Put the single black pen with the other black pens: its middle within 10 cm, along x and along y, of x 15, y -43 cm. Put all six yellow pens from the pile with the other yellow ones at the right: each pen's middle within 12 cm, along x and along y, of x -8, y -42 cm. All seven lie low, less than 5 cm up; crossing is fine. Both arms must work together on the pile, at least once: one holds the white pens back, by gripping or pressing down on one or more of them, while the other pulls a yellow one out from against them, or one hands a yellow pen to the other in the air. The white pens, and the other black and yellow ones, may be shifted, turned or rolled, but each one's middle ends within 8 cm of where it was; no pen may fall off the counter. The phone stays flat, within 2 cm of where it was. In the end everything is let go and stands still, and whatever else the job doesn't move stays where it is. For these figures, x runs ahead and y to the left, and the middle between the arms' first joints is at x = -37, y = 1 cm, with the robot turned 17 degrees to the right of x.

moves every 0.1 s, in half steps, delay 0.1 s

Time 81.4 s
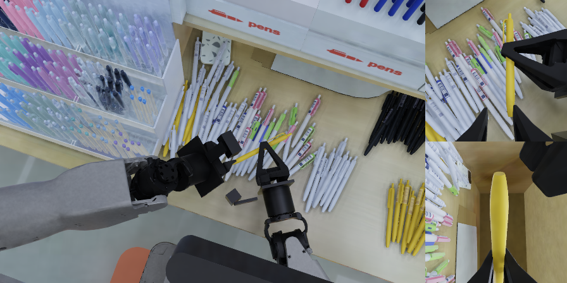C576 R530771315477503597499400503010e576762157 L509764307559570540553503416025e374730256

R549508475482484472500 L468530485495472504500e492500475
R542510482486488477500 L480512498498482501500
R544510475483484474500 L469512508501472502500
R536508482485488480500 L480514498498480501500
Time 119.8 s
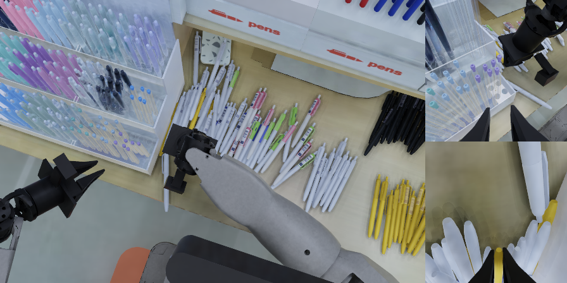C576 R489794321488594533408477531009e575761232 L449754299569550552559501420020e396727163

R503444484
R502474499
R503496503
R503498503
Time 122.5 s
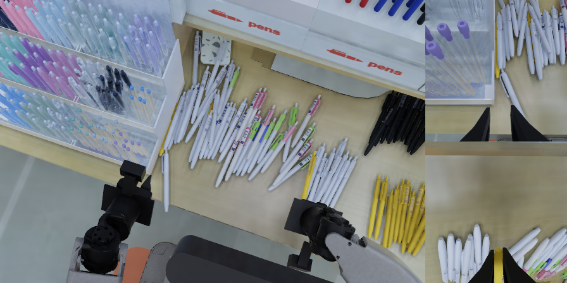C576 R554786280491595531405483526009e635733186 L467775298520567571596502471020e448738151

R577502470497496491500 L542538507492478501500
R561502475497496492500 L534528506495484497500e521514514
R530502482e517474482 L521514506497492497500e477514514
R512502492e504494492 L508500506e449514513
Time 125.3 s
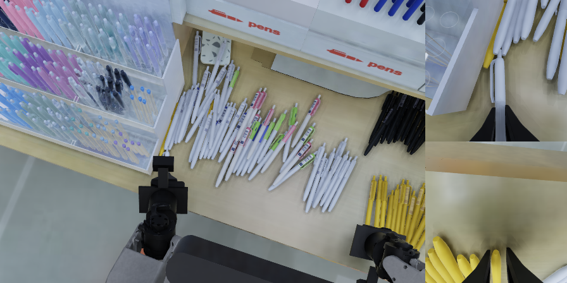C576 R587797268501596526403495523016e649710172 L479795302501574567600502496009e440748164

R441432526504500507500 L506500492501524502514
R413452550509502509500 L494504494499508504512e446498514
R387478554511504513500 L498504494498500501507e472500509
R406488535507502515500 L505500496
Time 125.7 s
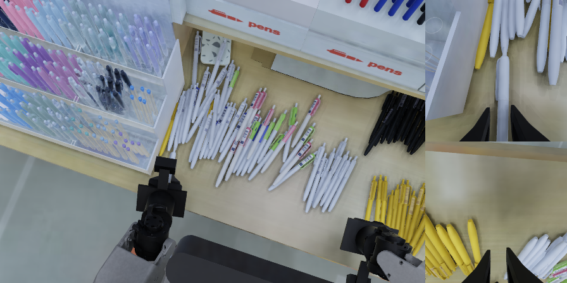C576 R574787274497595530403489524016e646715175 L481796300508575566599503485020e431748166

R416490534506502511500
R451492525504502505500
R431492533507502508500
R441492530504502507500 Le477500512
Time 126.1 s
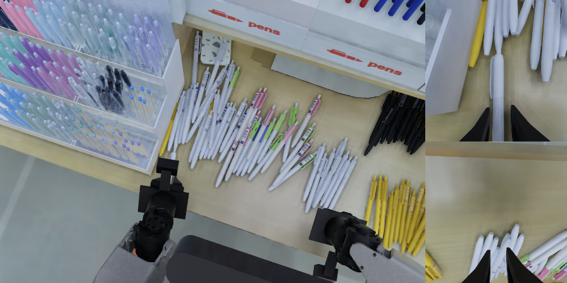C576 R560786278491594532405482524016e639728181 L480795300508574566599503484020e428748167

R425492535505504509500 Le471502514
R445492531506502506500
R433492533506502506500 L497462492
R446494527504502505500 L497464491
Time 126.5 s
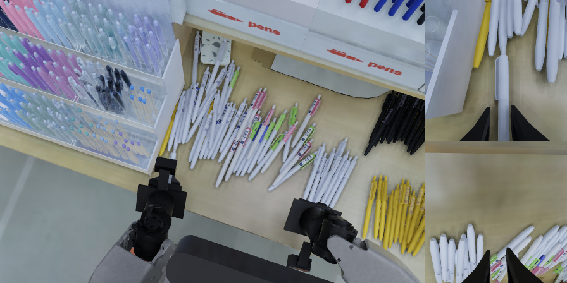C576 R547785283486593535406477525016e631738187 L479793301508574566599504484020e425748168

R432492535505504509500 L491440486e471486495
R444492529504504507500 L491468486e465490503
R429494534504504507500 L478454490506514498500
R444494527504502505500 L482472496506514498500
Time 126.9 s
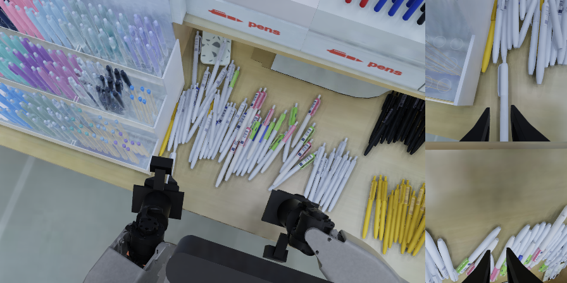C576 R535784288483591537408472526016e623746193 L479784300511573567598501482020e420745168

R430494536506502506500 L465460490506522498500e377454522
R446494528506502506500 L477470493503514497500e401464525
R437498532 L465456495508528493500e352432537
R447498526 L467472496508524497500
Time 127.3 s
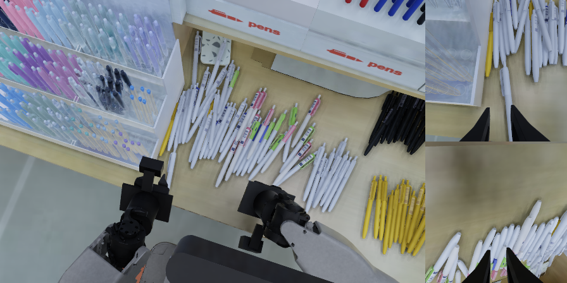C576 R524784292480590540409468526016e614752198 L475778299520570568596499473020e406740170

R432498535503504501500 L452464495509532497500e356408537
R442494530 L470478491505524496500
R425496533 L456464494509532495500e386402530
R444498527 L470476493505522496500
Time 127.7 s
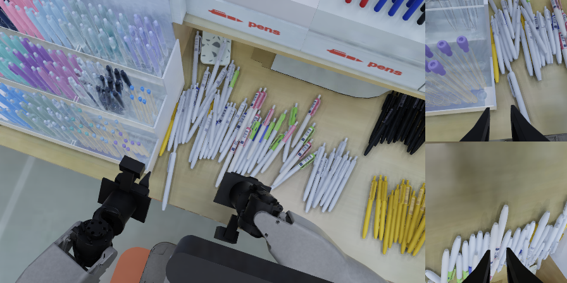C576 R511784297479589540409467526016e602759206 L467770300536564568589498455020e387728174

R426502537503504501500 L457468491507530496500e558488422
R396500547505504503495 L451456491509540491500
R372500553504502505495 L425436496515548487500e653546384
R356494556504502507500e379520572 L399424496516558486500e614534418
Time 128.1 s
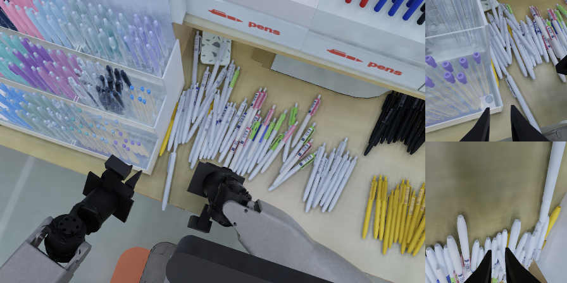C576 R494786304479588542410466528011e588763214 L464764300549558565580499440020e386724170

R358496560506504504500e376512571 L387418489518566485500e565522455
R409508543e420506545 L402440484514554491500e556526473
R456518525e461502521 L423456484511540494500e557532481
R496526512 L449472487506524498500e561540488
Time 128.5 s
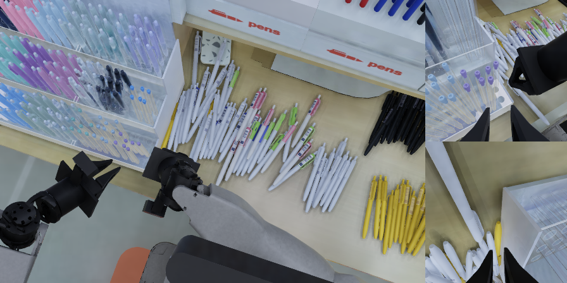C576 R474786311476586544412461526011e573765222 L453756299567551553562500422020e396728163

R520536508 L473486496503508497500e561540492
R517524507 L497494505
R508508504 L504494507
R504500505 L504496505
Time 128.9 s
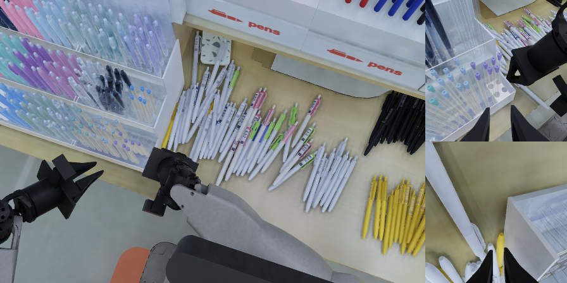C576 R477792312478587544411464528011e573765222 L449754298569550552560500420020e404733162

R504498505 L504496505
R504498505 L504496505
L503498503
hold
hold
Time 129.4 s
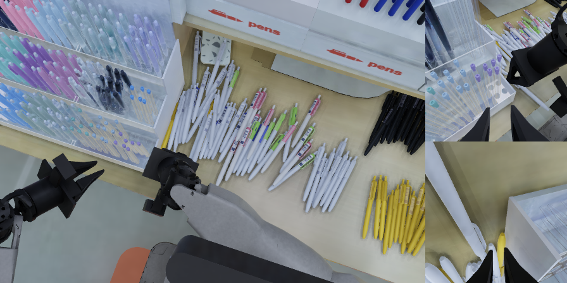C576 R477792312478587544411464528011e573765222 L449754299569550552560500420020e404733162

hold
R498506507499498503500
R494512515497496505500
R496518518496496506500
R496520520496494506500
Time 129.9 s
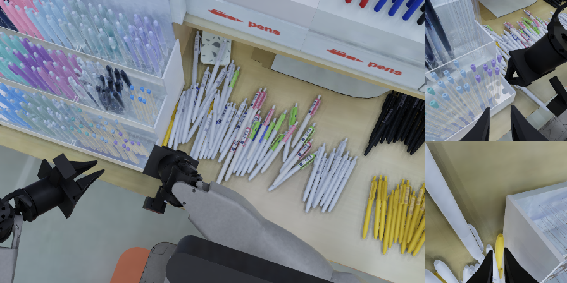C576 R477794314475587543412461528011e573765223 L449754299569550552560500420020e404733162

R496510512
R497502505
hold
R496500499
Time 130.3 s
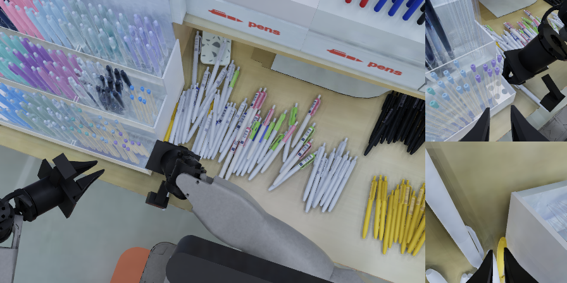C576 R477795316473587542412460527011e573764224 L449754299569550552560500420020e404733162

R497500499
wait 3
R497500499
R493502498
R494508500
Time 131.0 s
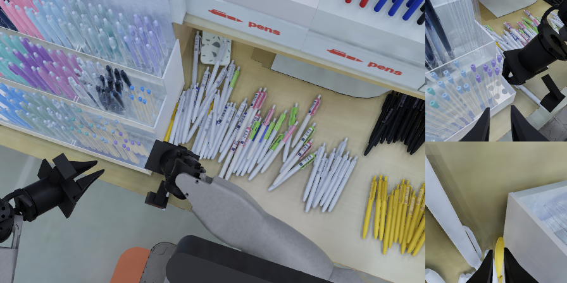C576 R476795316473587542412460526011e573764224 L449754299569550552560500420020e404733162

R498514501
R502518499
R502520499
R499514498
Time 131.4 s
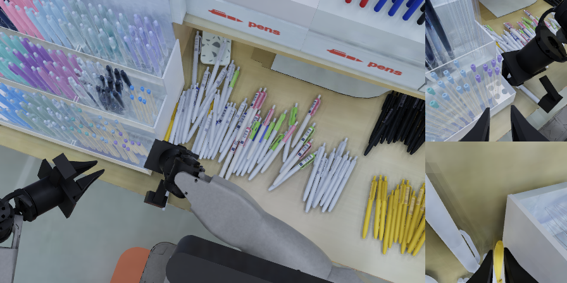C576 R476796317473587542412460526011e572764224 L449754299569550552560500420020e404733162

R499508498
R499506498
R501506497
R501506497
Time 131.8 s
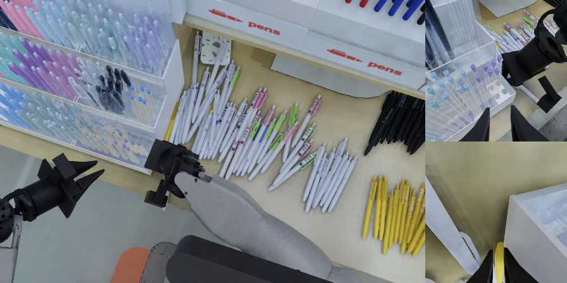C576 R476797317473587542412460526011e572764224 L449754299569550552560500420020e404733162

R499508498
R499506498
R499504498
hold
